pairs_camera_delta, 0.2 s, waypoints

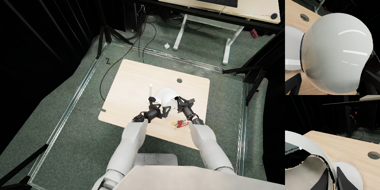R 248 21 967, -40 -77 50, 91 -27 31, 12. L 146 77 930, 77 -37 52, 60 11 -79, 89. Base. Camera 1064, -1 -40 -92

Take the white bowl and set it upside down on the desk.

R: position x=+0 y=+0 z=+0 grip=-12 | L: position x=-2 y=-3 z=+5 rotation rx=+0.1 ry=-0.4 rz=-0.1
